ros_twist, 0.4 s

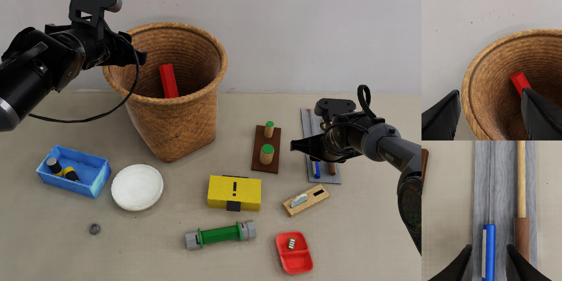R 480 -273 62, 42 -2 -91, -6 -100 0, 26. L 522 159 342, 88 -10 -46, -20 -96 -18, 50. Camera -15 -27 723, 63 1 -78, 2 -100 0

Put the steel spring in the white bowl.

right_twist: {linear: {x: 0.000, y: 0.000, z: 0.000}, angular: {x: 0.00, y: 0.00, z: 0.00}}
right_gripper: {position: 0.026}
left_twist: {linear: {x: -0.152, y: 0.081, z: -0.185}, angular: {x: 0.23, y: 0.71, z: 0.08}}
left_gripper: {position: 0.051}
